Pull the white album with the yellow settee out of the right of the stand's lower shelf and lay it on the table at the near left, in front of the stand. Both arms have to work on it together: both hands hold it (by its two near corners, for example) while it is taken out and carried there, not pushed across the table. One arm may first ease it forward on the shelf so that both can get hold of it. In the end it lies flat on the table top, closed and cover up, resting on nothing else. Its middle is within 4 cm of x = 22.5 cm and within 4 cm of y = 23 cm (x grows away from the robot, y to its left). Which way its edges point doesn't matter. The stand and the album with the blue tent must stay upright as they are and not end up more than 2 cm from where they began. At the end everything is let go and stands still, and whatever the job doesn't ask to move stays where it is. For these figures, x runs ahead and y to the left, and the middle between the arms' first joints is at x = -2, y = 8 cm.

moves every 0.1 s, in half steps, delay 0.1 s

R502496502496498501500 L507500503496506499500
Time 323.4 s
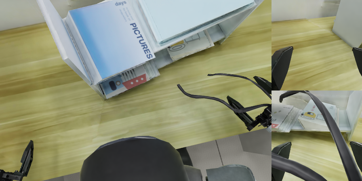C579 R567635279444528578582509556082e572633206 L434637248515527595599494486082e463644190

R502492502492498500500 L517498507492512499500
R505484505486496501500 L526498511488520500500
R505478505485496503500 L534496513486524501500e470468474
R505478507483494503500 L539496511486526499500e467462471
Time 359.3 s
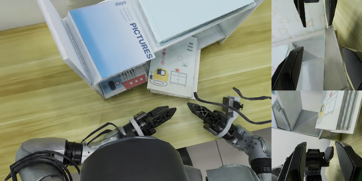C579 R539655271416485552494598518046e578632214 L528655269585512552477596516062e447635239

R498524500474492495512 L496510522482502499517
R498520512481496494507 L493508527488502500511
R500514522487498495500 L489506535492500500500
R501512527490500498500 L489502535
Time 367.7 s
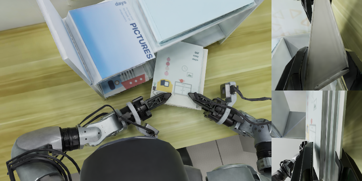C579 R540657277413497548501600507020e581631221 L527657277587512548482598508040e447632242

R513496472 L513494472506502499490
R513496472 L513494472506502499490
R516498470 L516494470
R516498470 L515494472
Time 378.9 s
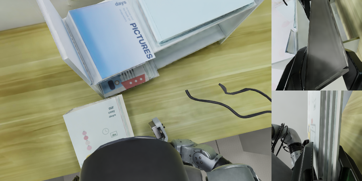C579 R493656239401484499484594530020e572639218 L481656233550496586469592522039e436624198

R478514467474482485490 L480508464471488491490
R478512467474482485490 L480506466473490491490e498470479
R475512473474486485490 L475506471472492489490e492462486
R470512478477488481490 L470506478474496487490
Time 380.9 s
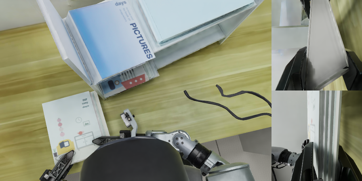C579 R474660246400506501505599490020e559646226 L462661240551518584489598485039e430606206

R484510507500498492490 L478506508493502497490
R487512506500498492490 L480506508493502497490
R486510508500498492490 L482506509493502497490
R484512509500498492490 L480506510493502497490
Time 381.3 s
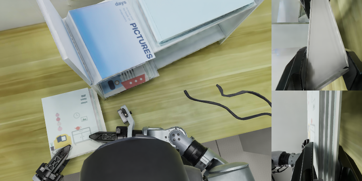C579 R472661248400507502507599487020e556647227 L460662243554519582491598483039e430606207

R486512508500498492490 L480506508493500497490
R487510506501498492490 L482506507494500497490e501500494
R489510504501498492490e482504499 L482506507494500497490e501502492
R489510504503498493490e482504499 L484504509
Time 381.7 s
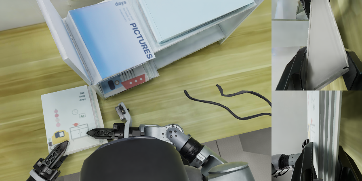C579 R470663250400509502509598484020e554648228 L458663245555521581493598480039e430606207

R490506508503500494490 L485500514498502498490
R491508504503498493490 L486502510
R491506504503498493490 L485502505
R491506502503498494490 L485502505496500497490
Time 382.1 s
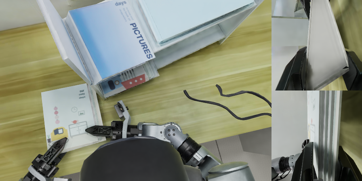C579 R469663252401510504509598483020e552648228 L457664247557521579493598479039e430607207

R491506502503498494490 L487502506
R491508502503496494490 L487502506
R489506502503496493490 L487502506
R489508502503496493490e486502501 L484502507496498497490
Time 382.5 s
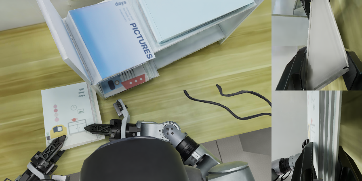C579 R468664254401511505510598482020e551648229 L456664249558521579493598479039e430608208

R489508502503498493490 L484502507
R491508504503498494490 L484502507496500497490
R491506502503498494490 L487502506
R492504500503496494490 L487500504
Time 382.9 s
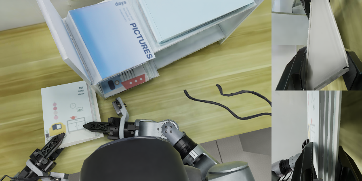C579 R467664255401512506511598481020e549648229 L455665250559521578494597478039e430609208

R494502499505496495490 L490498500
R494502497505496495490 L490498500
R495504495505496495490 L490498498
R495504495505496495490 L490498498
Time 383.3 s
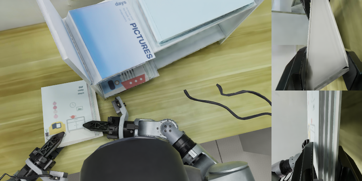C579 R467665255401512506511597480020e549648229 L455665250560521577494597478039e430609208

R495502495505496495490 L490496498
R495502495505496495490 L492496499
R495502495505496495490 L492496499
R495502495505496495490 L492496499
R495502495505496495490 L490496498
R497502495505496495490 L490496498
R498502498505498497490 L492498499
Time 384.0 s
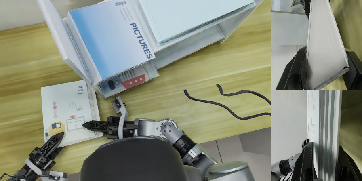C579 R467664255401513506512598481020e548648229 L455665250559521578494597478039e430609208

L494498499
L494498499
L494498499
L494498497
L494498497
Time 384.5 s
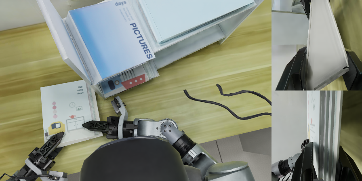C579 R467664255401513506512598482020e548648229 L454665250559521578494597478039e430609208

L494498497
L494498499
L494498499
L496498497
L496498497
L496498497
L496498497
L496498497
L496498497
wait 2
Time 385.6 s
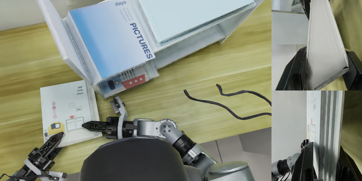C579 R466664255401513505512598483020e548648229 L454665250559522577494597477039e430609208

hold
hold
hold
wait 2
R500502500501500494520 L499500504495500505519
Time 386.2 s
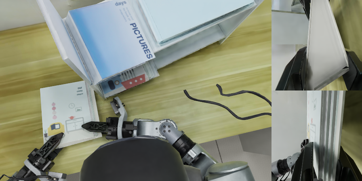C579 R466664255401513505512598483020e548648229 L454665250559522577494597477039e430608208

R500502500502498488520 L499500506492500509519
R504500501504498480531 L501504506487500516532
R500476500504500489518 L502518502477502524518
R502474500504500489525 L498520502477502526517
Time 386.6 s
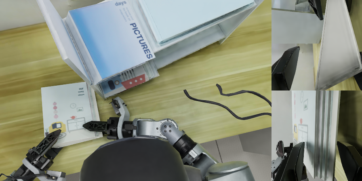C579 R469670255405531504530594486053e549648229 L454662251558526577492596474072e430604209

R502474500506498489517 L496522499475504526509
R502474500504498489521 L491526492477504524505
R506478499504498491514e492500490 L486530487479502523500
R512478500501500496508 L479528480483502517500
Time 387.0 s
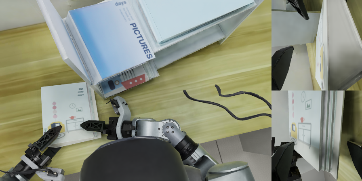C579 R470668255409541504540591490080e549648228 L453663252556538573482592466081e430600210

R518480499 L472524476487502514500
R514480499499500506500 L474522477490502510500
R514480499499498508500 L474524475490502510500
R515482497498498510500 L477524473490502508500
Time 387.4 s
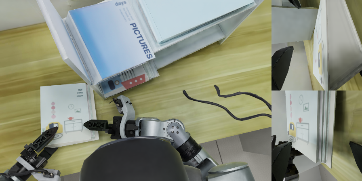C579 R473668255410544505544590490081e550648227 L450663251555539574481592465081e430599210

R515480497498500510500e503500484 L477524471488502508500
R511480498498500510500e495500481 L480524474488504508500
R511480498500500510500 L482522476490504510500
R508478500502498511500 L482520476490504510500
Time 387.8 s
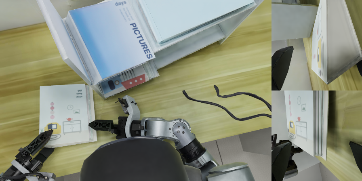C579 R477668255410544504544589490081e551648225 L447663249555539574482592465081e430599209

R506478499500500510500 L482520476490502510500
R506476499498500510500 L482520476488502510500
R505476497498500510500 L484520477488504510500
R503474496500500512500e492500488 L484520477488504510500
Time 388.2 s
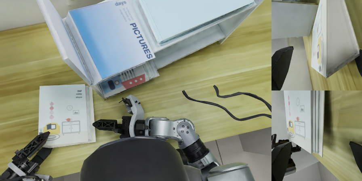C579 R480668255411545505545589490081e552648224 L445662247555539574482592465081e430599209

R507466497500500512500e492500486 L480514474490504510500
R513460498500498512500 L475506471490502510500
R513456498500498512500 L475504471490502510500
R503460496499498514500 L482510476488504510500
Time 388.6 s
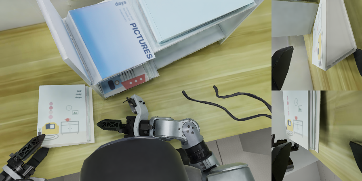C579 R483666255412547504546588490081e553648223 L443660245554539575482592465081e430598209

R494464497499500516500 L490518480488504510500
R490470498499500514500 L493522482488504510500
R490474498499500514500 L493520484490504510500
R490474498501498514500 L493522484490504510500
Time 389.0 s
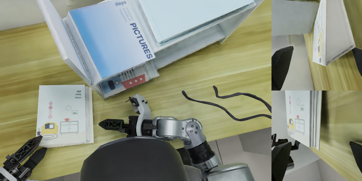C579 R484665255411546505545588489081e553647223 L442660245555539574482592465081e430597210

R490474498501498514500 L493522484490504510500
R491474496499498514500 L493522484488504510500
R488476498500500512500 L495522485488502510500
R488476498500500512500 L495522485488502510500
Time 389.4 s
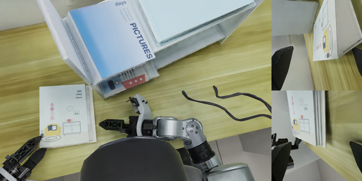C579 R484665255411546504545589490081e553647223 L442660245555539574482592465081e430597210

R488474498500500512500 L494522487490502510500
R490474498499500514500 L495524485490504510500
R488474498499500514500 L495524483488504510500
R488474498499500514500 L495524485488504510500
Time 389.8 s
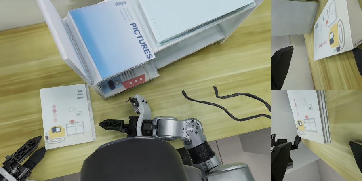C579 R484665255411546504546588490081e553647223 L442660245555539574482592465081e430597210

R490472498501502516500 L490522480488502510500
R493468497500504520500 L487522473490502510500
R494466499502506521500 L486524469490502510500
R494466499502506521500 L486526469488504510500
R494468501503504519500 L487526471488504510500
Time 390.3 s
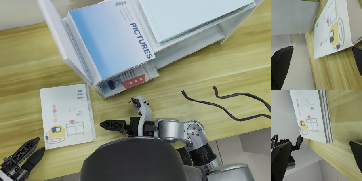C579 R485664255410543507542590488081e554647221 L441659244554538575482592466081e430597209

R492468499501502518500 L489526471488504510500
R492468499501502518500e486500485 L489526471488504510500
R494470497501504518500e485500483 L489524471488504510500
R494470499503504517500 L489524471486504510500
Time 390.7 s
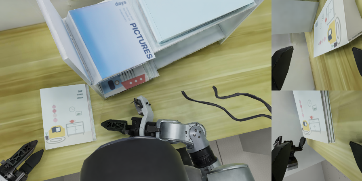C579 R485663255409539509538591487081e553647219 L439659242554538575482592467081e430598209

R496472499503504515500 L489524471486504510500
R492468499503504517500 L489524471486504510500
R494468499503504519500 L489524471486504510500
R492468499503504519500 L489524470486504510500
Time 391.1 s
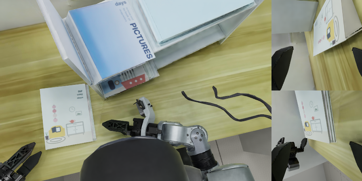C579 R486663255408538511537592487081e553647217 L439659241554538575482592466081e430598209

R492470499503502517500 L491526472488504510500
R492472499501500514500e495500495 L494526477488504510500e500504498
R492472499501500516500 L494524477488504510500
R492470499501502516500 L493522474486504510500
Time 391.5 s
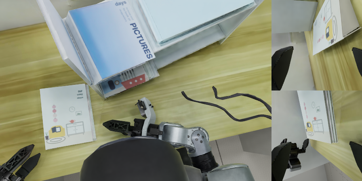C579 R486662255408537513535593487081e553646216 L438659240555538575482592467081e430598209

R492470499501502518500 L491522472486504510500
R492472499503502517500 L491522474486504510500
R492472499503500515500 L492524476486504510500
R493474497502500513500 L494524478486504510500
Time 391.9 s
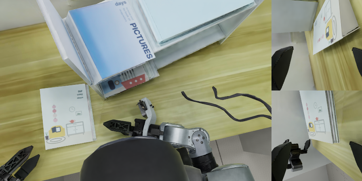C579 R486661255407535514533594487081e553646215 L437658239555537575482593467081e430598209

R492474499502500513500 L494524478486504510500
R492474499502500513500 L494524478486504510500
R490474498502500513500 L494524478488504510500
R490474498502500513500 L496526479488504512500
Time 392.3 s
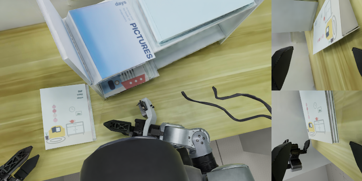C579 R486661255407535514533594487081e553646215 L437658239555537575482593467081e430598209

R492474499500500512500 L496526479486504512500
R492476499500500512500 L495526481486504510500
R492474499499500514500 L495524481486502510500
R490472498501500514500 L495524481486502510500
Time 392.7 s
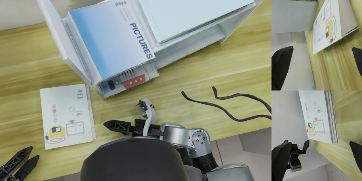C579 R486662255408535514534593487081e553646215 L437658239555538575482592466081e430598209

R490472498501500514500 L495526481486504510500
R490472498501500514500 L495526481486504510500
R492472499501500514500 L493526480486504512500
R492474499501500514500 L493526480488504512500
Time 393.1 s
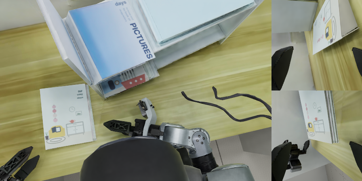C579 R486661255407534515532594487081e553646215 L437658238555538575482592466081e430598209

R494480499500500512500 L493524480488504510500
R494482497500500510500 L493524480488504510500
R494484497500500508500 L495524481488502510500
R494484497500500508500 L495526481486502510500
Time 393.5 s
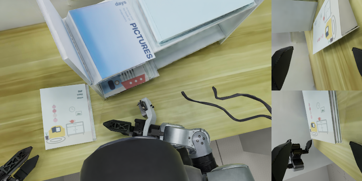C579 R486660255407533515531594487081e552646215 L437658239555538575482592467081e430598209

R494484499500500508500 L497526481486504510500
R494484499500500508500 L495526481486504510500
R494484499500500508500 L495526481486504510500
R494484499500500508500 L495524481486502510500
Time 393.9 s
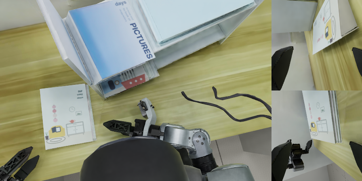C579 R486660255407533515531594487081e552646214 L437658238555538575482592466081e430598209

R494484499500500508500 L495524481486502510500
R494484499500500508500 L495526481488504510500
R496488499501500506500 L495526481488504510500
R498492500 L493524480488504512500
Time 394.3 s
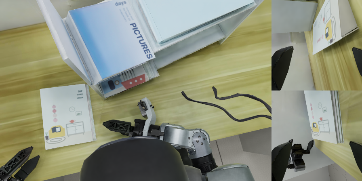C579 R486659255406531515529595488081e552646214 L438658238555538575482592466081e430598209

R498494500 L493524482488504510500
R498496500 L495524483486504510500
R500496500 L495524481486502510500
R500496500 L495524481486502510500
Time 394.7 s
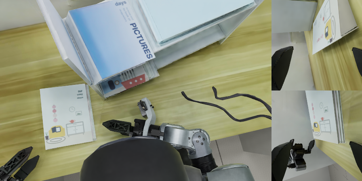C579 R485659255406530515529595488081e552646214 L437658238555538575482592466081e430598209

R500496500 L495524481488504510500
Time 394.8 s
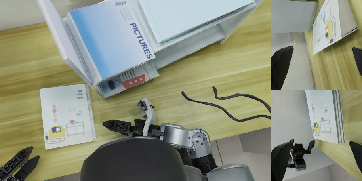C579 R486659255406530515529595488081e552646214 L438658238555538575482592466081e430598209

done
